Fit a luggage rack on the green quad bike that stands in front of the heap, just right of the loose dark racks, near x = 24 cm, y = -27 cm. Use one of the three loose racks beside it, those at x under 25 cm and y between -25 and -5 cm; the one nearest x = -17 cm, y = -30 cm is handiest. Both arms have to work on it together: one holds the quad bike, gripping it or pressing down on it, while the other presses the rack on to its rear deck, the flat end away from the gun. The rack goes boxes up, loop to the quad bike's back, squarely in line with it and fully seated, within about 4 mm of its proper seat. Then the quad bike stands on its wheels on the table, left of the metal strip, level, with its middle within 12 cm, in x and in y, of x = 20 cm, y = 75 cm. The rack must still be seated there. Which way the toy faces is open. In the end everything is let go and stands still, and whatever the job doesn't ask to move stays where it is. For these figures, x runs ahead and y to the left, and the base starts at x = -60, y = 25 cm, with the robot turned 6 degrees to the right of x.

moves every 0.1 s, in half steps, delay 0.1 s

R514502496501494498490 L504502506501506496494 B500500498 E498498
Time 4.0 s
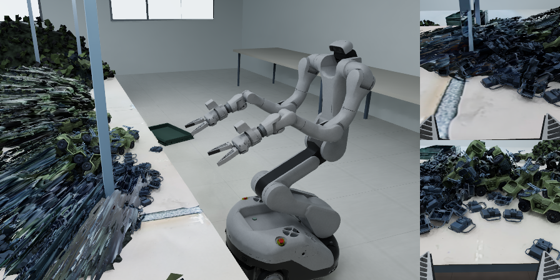C520 R469669759417546469465501594118e622654797 L504668646412540475476507597119e656652685 E500530

R525504494504488495490 L507502511500512494494
R555512486506476487484 L517502518501524485489
R578514481509466484490 L524504529501534479493
R594518484512460483484 L532500525499540477490
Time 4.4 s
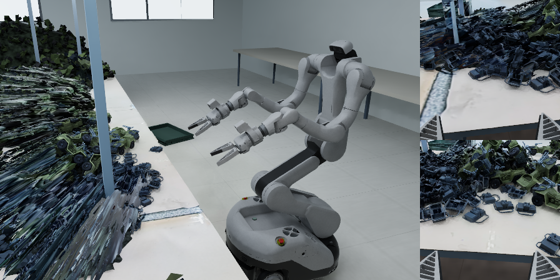C520 R478670756426553458451500587098e620654805 L507670652414549491493507600106e656647675 E500530

R600520484513456479489 L536502526500544475493
R603520488515454480495 L538504519499542472500
R599512488514454482500 L537502514499542472500
R596512489518456485500 L535498514492542474500
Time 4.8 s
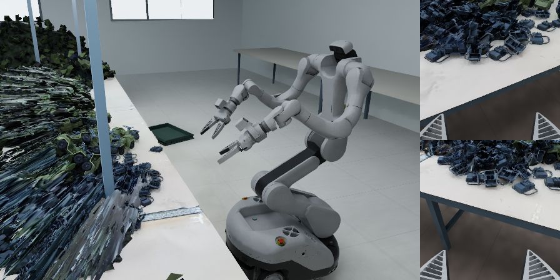C520 R500675749453567442425504566086e615652823 L514673662427565520529503596098e654632657 E500530

R592512490522456490500 L534494507487542477500
R594510489523454493500 L530490512486542479500
R592508490521456492500 L526486511485542480500
R588504487521456492500 L523484514485542480500
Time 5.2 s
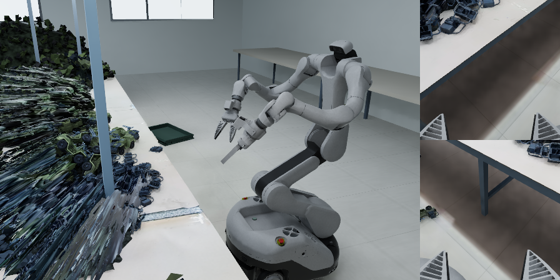C520 R522680745479579442408503538086e607643836 L523677669450580535559502581098e647611648 E500530

R590502483521454492500e446434537 L521482513485542480500
R585498484521454499500 L519480519482544484500
R580494486522456503500 L518482527479544487500e451416515
R584498481522456505500 L520486534478546489500e455422521
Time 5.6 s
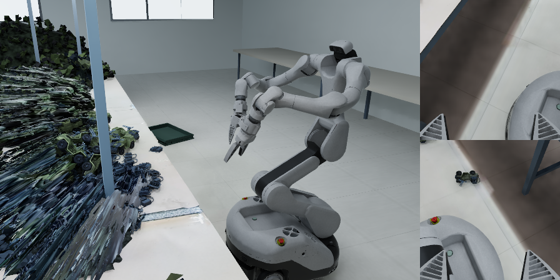C520 R545685740502588453400505506086e598633841 L531680675476590536582499558098e637595649 E500530

R581496478521454507500 L518478529478546491500
R577496477521456507500e451444482 L517484531480542491500
R567492476516460508500e449442475 L517490531482540490500
R541484478511472506500 L508484521487528494500
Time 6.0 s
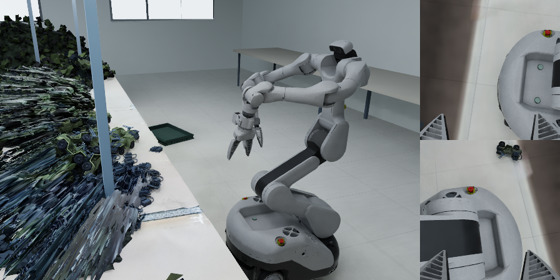C520 R564689736512595470403505475086e590624839 L538681681496596527595496530098e629584654 E500530

R525486483507482504500 L493474515492518499500
R509490490503492503500 L499488510496510501500
R500494494e492486499 L496492505
R499496497e495490503 L497496501
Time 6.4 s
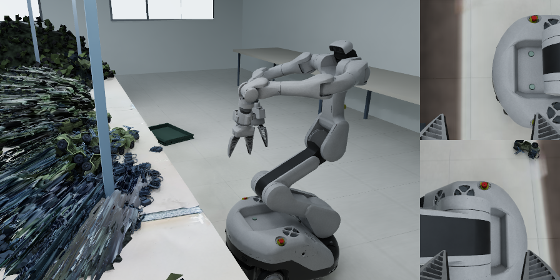C520 R568688734513596474405504468086e586620836 L537678683498597523597497522098e625577658 E500530

R496494499
R497498501
R497498501
R498498499
hold
B505500497
B510499494
B515499492
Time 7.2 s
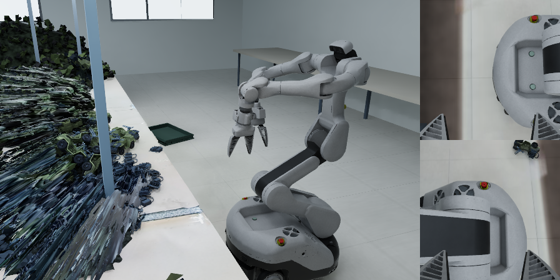C520 R568688734513596474405504468086e586619836 L537678683498597523597497522098e624577658 E500530

B519498490
B521498490
B522497489
B522497489
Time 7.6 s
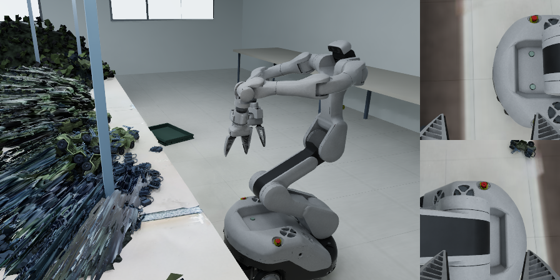C520 R564687734512596474405504470086e584619836 L532678684498597523598497520098e620577657 E500530

B522497489
B522497489
B522497489
B522497489
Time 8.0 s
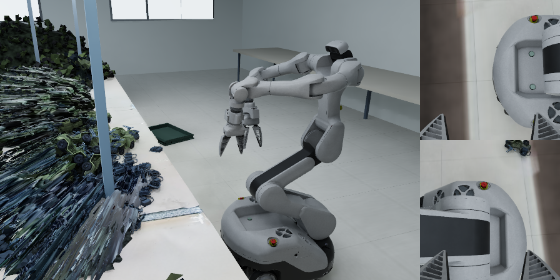C520 R559687733512596474404504472086e581619835 L526678684499597523598497518098e613577655 E500530

B522497489
B522497489
B522497489
B522496490
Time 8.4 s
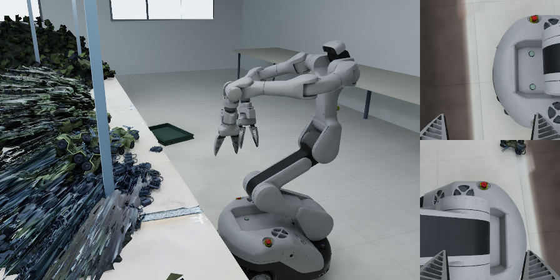C520 R554687733511596473403504474086e579619835 L520678685499597523599497516098e606577654 E500530

B522496490
B522496489
B522497489
B522497489
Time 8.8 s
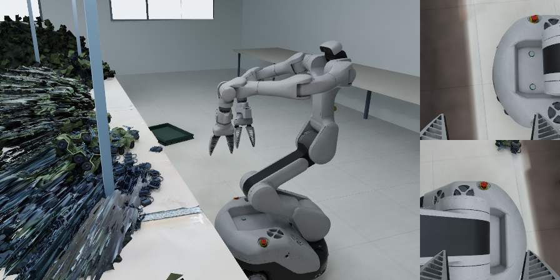C520 R548687734510596473403504477086e575619834 L513678686500597524599497513098e599577653 E500530

B522497489
B522497489
B522497489
B522497489
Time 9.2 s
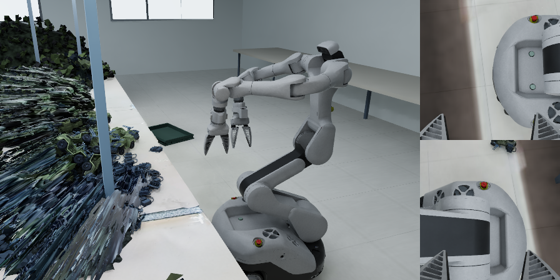C520 R543687734510596473402504479086e573619834 L507678687500597524599497511098e592577653 E500530

B522497489
B522497489
B522497490
B522497490
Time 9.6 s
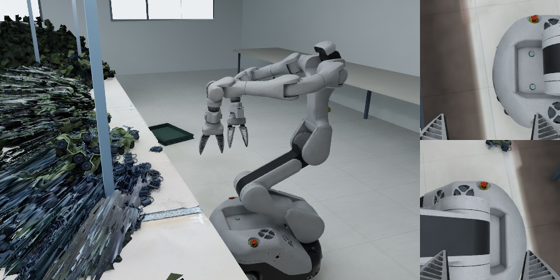C520 R538687734509596473402504481086e570619834 L501678689501597523600497509098e585577652 E500530

B522497489
B522497489
B522497489
B522497489
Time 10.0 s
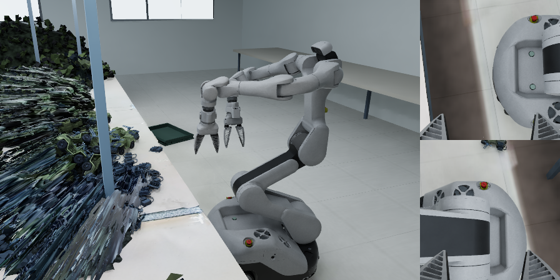C520 R533687735509596472402504483086e567619833 L495678690501597523600497507098e578577651 E500530

B522497489
B522497489
B522497489
B523497489
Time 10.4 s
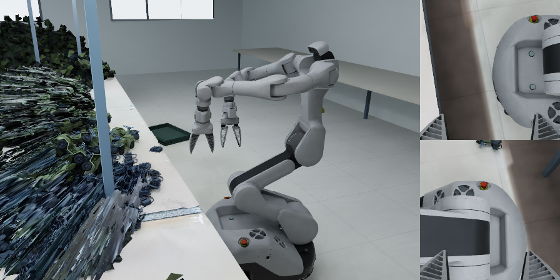C520 R528687736508596472401504485086e564619833 L489678691502597523600497505098e571577651 E500530

B523497489
B523497489
B522497490
B522497490
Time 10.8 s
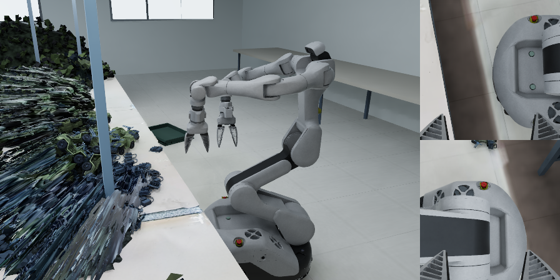C520 R524687736508596472401504487086e561619833 L483678693502597523600497503098e565577651 E500530

B522497489
B522497489
B522497489
B522497489
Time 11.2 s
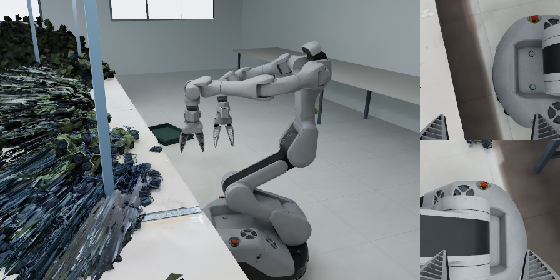C520 R519687737507596472401504489086e559619833 L478678695503597523600497500098e558577651 E500530

B522497489
B522497489
B522497489
B522497490
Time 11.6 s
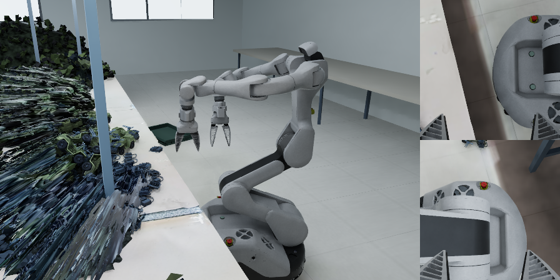C520 R513687738506596472400504492086e555619833 L471678697503597523600497498098e550577651 E500530

B522497490
B523497489
B523497489
B523497489
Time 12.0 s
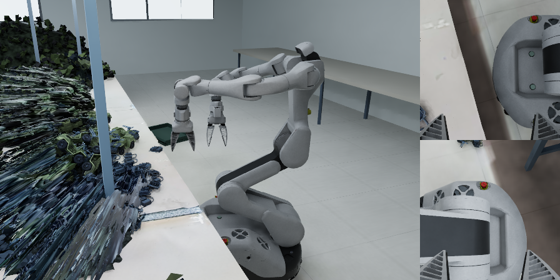C520 R508687739506596472400504494086e553619833 L465678699504597523600497496098e544577651 E500530

B522498489
B522498489
B522498489
B522497489
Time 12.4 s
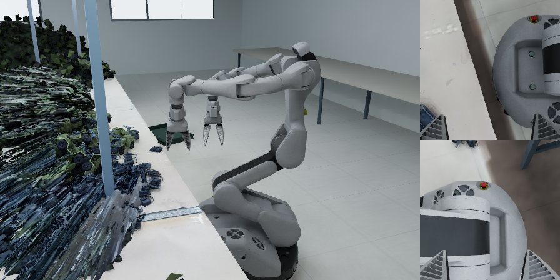C520 R503687740505596472400504496086e550619833 L459678701504597523600497494098e537577652 E500530

B522497489
B522497490
B522497489
B522497489
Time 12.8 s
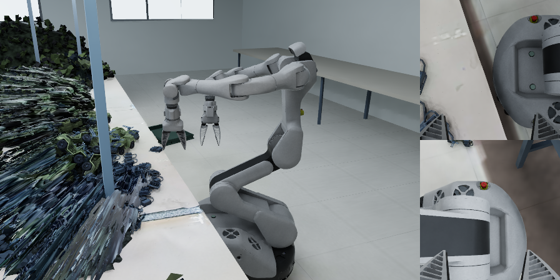C520 R498687742504596471400504498086e547619834 L454678703505597523600497491098e530577652 E500530

B523497489
B523498489
B523498489
B523498489
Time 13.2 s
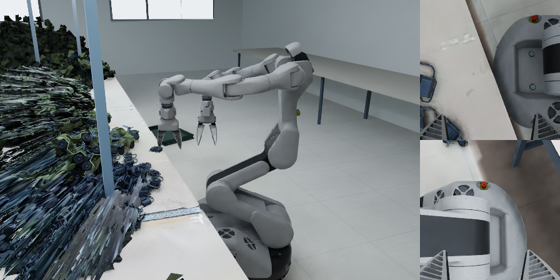C520 R494687743504596471400504500086e544619834 L449678705505597523599497489098e524577653 E500530

B522497489
B522497489
B522497489
B522497490
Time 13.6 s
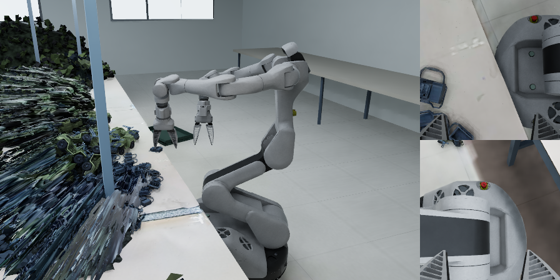C520 R489687744503596471400504503086e542619834 L443678708506597523599497487098e517577654 E500530

B522498490
B522498490
B522498489
B522498489
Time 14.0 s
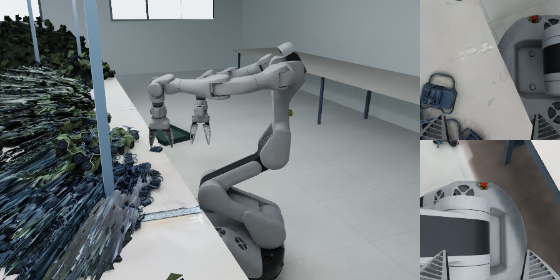C520 R484687746502596471400504505086e538619835 L437678710506597523599497485098e509577655 E500530

B523497489
B523497489
B523497489
B523497489
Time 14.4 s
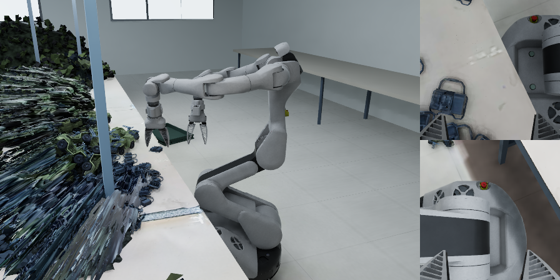C520 R480687747502596471400504507086e536619835 L432678713507597523598497483098e503577656 E500530

B522498489
B522498489
B522498489
B522498489
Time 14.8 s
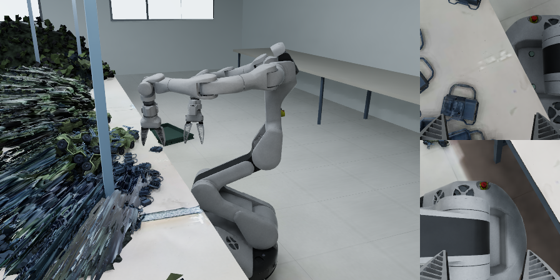C520 R475687749501596471401504509086e533619836 L426678716507597522598497481098e497577657 E500530

B522498489
B522497489
B522497490
B522497490
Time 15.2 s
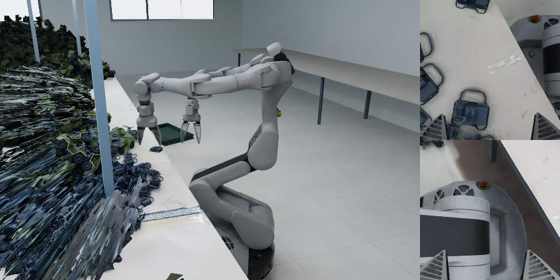C520 R470687751500596471401504512086e530619836 L420678719508597522598497478098e489577658 E500530

B523498489
B523498489
B523498489
B523498489
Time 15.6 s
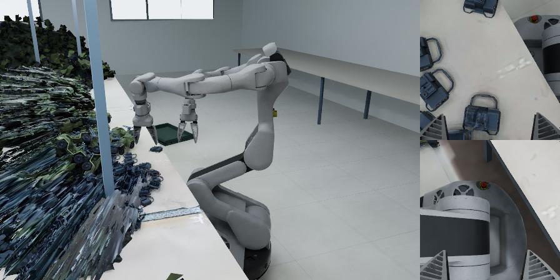C520 R465687753500596471401504514086e527619837 L415678722508597522597497476098e482577660 E500530

B522498489
B522498489
B522498490
B522498490
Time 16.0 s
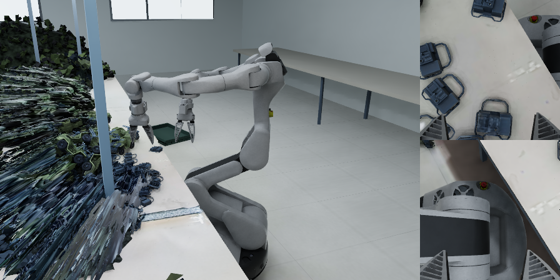C520 R461687755499596471401504516086e525619837 L410678725509597522597497474098e476577661 E500530

B522498489
B522497489
B522497489
B523497489
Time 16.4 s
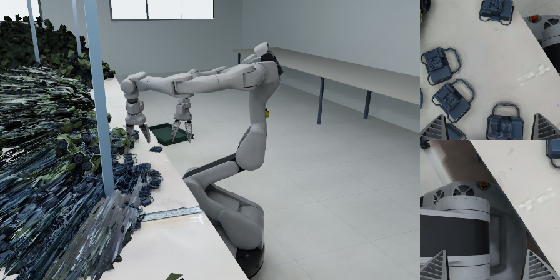C520 R456687758499596471402504518086e522619838 L405678729509597522596497472098e469577663 E500530

B523498489
B523498489
B522498489
B522498490
